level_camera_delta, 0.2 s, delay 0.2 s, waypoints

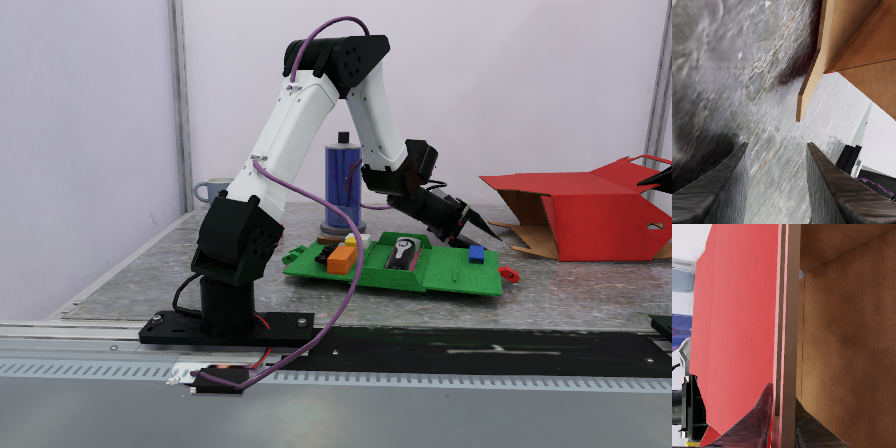R 584 174 934, -50 24 83, 42 91 -1, 2. L 280 276 879, 88 47 10, 47 -88 1, 25. Camera 300, 0 26 96, 100 0 0

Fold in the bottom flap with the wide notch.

R500499501500500500498 L517498501503502497501
